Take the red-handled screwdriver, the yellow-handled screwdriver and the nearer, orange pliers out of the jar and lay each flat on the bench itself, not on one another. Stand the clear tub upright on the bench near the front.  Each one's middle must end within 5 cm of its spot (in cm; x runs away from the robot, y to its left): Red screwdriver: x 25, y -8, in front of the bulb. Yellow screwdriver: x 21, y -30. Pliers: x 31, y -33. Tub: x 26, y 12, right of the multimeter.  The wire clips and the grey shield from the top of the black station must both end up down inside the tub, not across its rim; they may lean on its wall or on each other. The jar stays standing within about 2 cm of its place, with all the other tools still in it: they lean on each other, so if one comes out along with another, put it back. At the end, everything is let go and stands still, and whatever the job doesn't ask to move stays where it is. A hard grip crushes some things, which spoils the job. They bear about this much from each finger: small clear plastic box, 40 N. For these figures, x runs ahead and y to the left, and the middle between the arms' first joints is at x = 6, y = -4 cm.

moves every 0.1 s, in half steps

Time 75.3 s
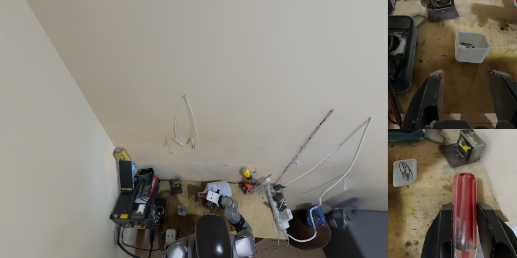C547 R513741341429560538528475593017e565739302 L474754308507543590600501491036e486715228

R457614442471474464490
R466606442479474459490
R473598445487472456490
R479590446492470456490
R485586448494472457490
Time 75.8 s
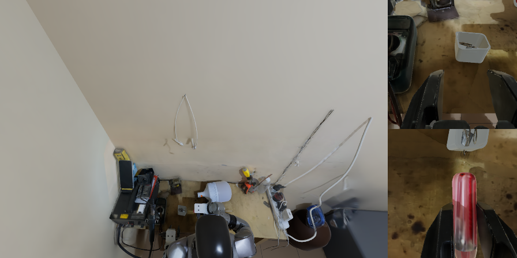C547 R505763327447584512496483599017e562739304 L474754308507543590600501491036e486715228

R491568463496478467490
R495550478496486476490
R499536493499496488490
R496528498
R498526504
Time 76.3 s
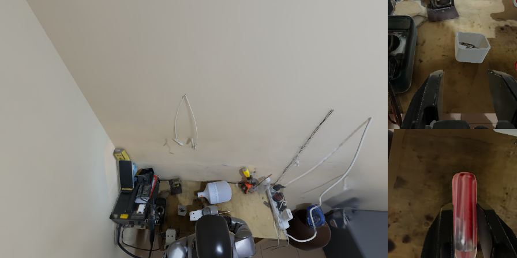C547 R505774321460591506483486598017e559739304 L474754308507543590600501491036e486715228

R497522505
R497512505499504502517
R497502507498506504517
R500500504496506503513
R502502501495506502500
